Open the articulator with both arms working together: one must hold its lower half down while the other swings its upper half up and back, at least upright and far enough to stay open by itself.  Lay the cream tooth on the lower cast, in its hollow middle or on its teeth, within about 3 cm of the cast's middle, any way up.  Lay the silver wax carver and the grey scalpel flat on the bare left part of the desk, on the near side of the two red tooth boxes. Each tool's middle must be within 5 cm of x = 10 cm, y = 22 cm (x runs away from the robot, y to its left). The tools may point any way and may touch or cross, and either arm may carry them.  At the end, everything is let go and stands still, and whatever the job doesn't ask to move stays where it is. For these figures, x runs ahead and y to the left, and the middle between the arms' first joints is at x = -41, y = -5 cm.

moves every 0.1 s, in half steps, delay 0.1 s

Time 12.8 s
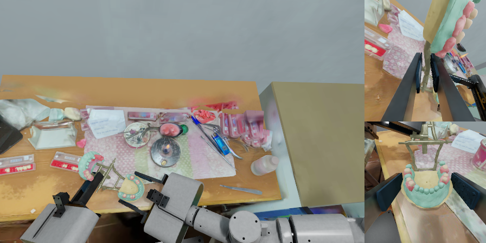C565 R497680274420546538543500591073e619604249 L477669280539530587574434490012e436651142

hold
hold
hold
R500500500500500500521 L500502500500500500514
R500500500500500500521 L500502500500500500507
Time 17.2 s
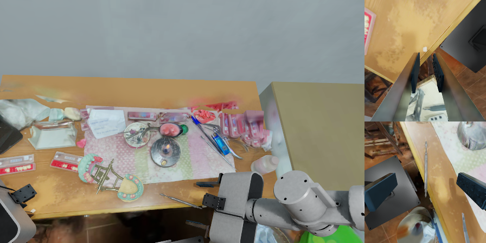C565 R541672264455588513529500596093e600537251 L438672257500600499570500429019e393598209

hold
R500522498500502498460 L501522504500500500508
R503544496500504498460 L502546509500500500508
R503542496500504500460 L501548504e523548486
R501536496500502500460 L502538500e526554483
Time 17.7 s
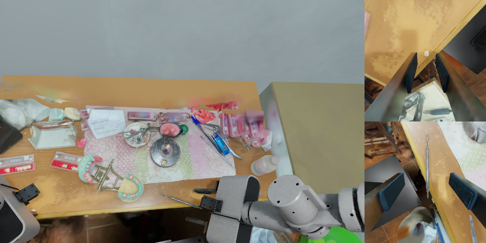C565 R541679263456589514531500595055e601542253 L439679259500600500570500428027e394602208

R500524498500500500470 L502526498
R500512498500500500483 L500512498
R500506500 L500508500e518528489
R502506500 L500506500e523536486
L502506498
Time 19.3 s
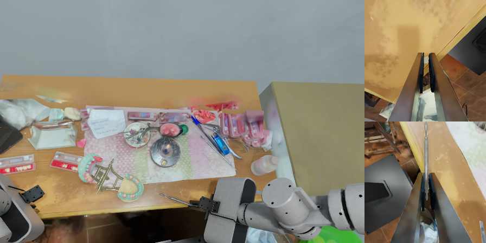C565 R541683263456589515531500595005e602546254 L439684259500600499569500428006e401613205

R500500500500500500495 L500500500500500500495
R500500500500500500504 L500500500500500500495
R500474500 L502476500500498500504
R500450502500498500500 L506452501
R502448521500478500500 L544450502509486496500
R503452539500460500500 L579456501516474493500e544532494
R508464544500458500500 L602470501520470492500e567548488
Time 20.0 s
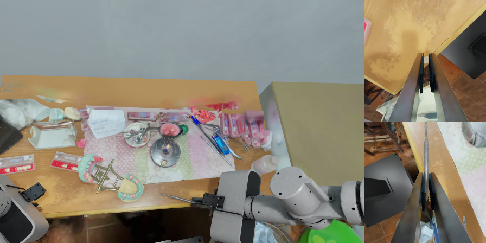C565 R541674266454589509520500598005e598538251 L445675259501600504576502435006e404613205

R503476535500458500500 L614480501522466490500
R504484531500464500500 L620482501522466490500
R503486525500472500500 L618482500522466490500
R501490516500478500500 L612486509524464490500e602536477
R501492515500484500500e516512511 L607488516524464490500e607530474
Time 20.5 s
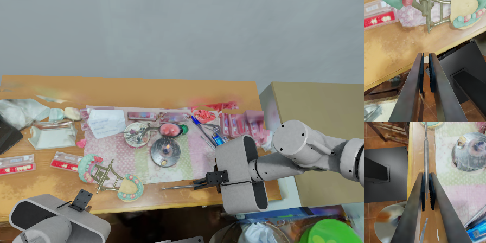C565 R541667276453588493485500599005e593537249 L478668261505595529595505468006e426623202

R501498506498492500500e520508510 L583494532522466490500
L560504548520468492500
L544506545518474493500
L535506539515480495500
L525506529511484496500
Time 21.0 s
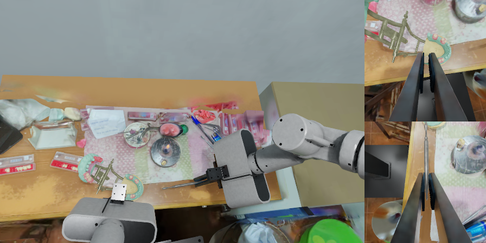C565 R542667277454588491481500598005e595538250 L493669270501589545600501495006e442627198

L518504522507488497500e531502490
Re512498502 L508502512504494499500e520502492
Re512498502 L504500501
hold
hold
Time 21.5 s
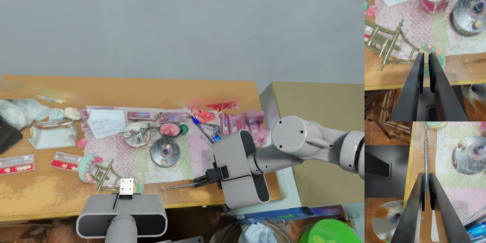C565 R542667276454588490481501598005e596538251 L496670274499587550600500502006e447627197

hold
L502518502
L501538506
L501538506
L501530504
L500516500
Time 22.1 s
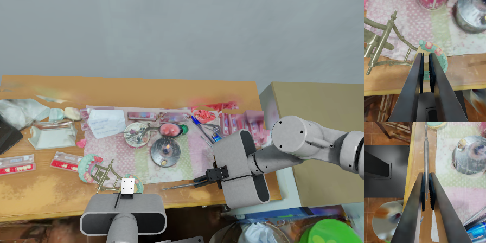C565 R542667276454588490481501598005e596538251 L497677275500587550600499502006e447628196

hold
hold
hold
hold
L500500500498500500514
L500500500498500500511
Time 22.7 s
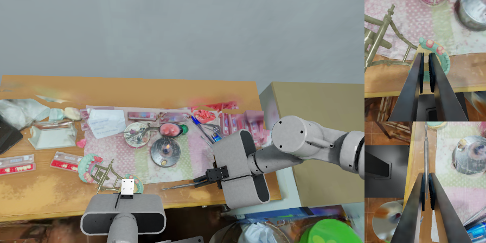C565 R542667276454588490481501598005e596538251 L497678275499587549600499502011e447629195

L500500502500500502505
hold
hold
hold
hold
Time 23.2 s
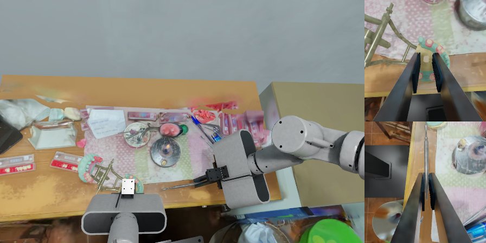C565 R542667276454588490481501598005e596538251 L497678275499587549600500502017e447628196

L500484498
L501470496
L499456494
L500446492
L513462494502516498500
L527480499503530496500
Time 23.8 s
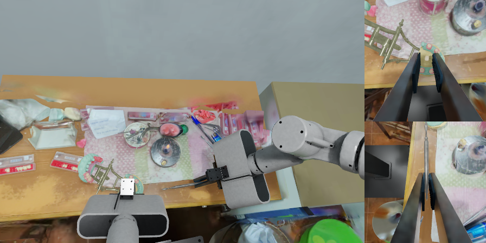C565 R542667276454588490481501598005e596538251 L498667274502587550600500497017e447626198

L535480501502540498500
L541476500502548498500
L543474498503550496500
L543474498503550496500e479490512
L543478498503550496500e483486515
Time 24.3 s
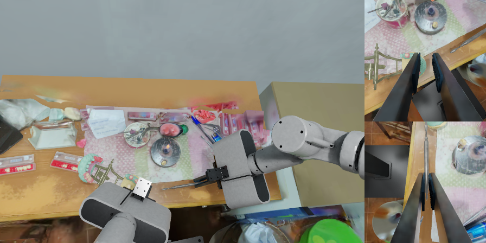C565 R542667276454588490481501598005e596538251 L509661273525586545588499453017e440623202

L545480498503550496500
L544488502503550496500
L542496504503550496500
L540500504503550496500
L540500504501548496500
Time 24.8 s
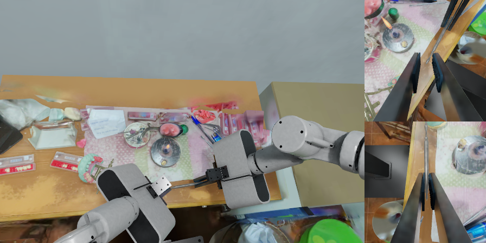C565 R542667276454588490481501598005e596538251 L521659273547583530555499416017e436617208

L536500503501542496500
L532498502503536496500
L526500501500530498500
L522500500500526498500
L518498501500518498500
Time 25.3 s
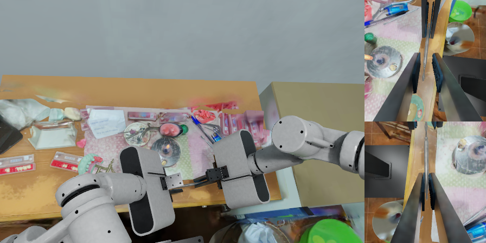C565 R542667276454588490481501598005e596538251 L528659273556582514526499403017e438608213

L514500501500514498500
L506500501500508500500
hold
hold
hold
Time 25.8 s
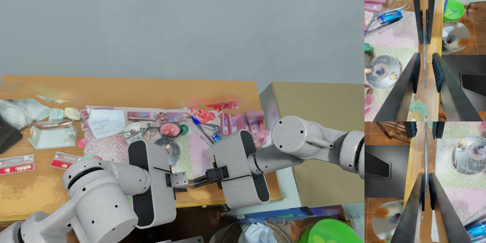C565 R542667276454588490481501598005e596538251 L531659274557581509517499402017e440605214

hold
L500522502500496498507
L497544504502494498507
L498546502
L498538500
L498520500
L500504498
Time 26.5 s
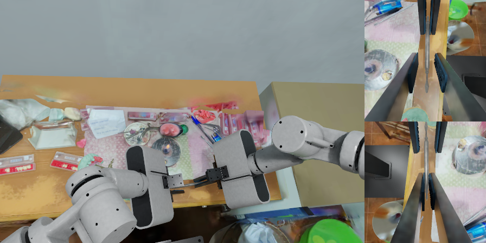C565 R542667276454588490481501598005e596538251 L530668274558581512520500402024e440609213

hold
hold
L500500502500500500494
L500500500500500500494
L500500500500500500489
L500500500500500500490
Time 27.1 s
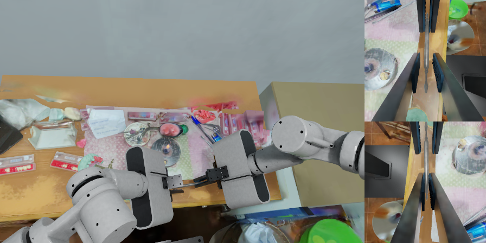C565 R542667276454588490481501598005e596538251 L530668274558581512520500402013e440609212

L500500500500500500493
L500500500500500500495
L500500500500500500495
L500500500500500500495
L500500500500500500495
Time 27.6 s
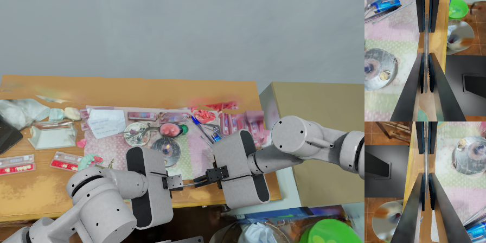C565 R542667276454588491481501598005e596538251 L530668274558581512520500402005e440609212

L500500500500500500495
R500500500500500500520 L500500500500500500504
R500500500500500500520
R500500500500500500512
hold
hold
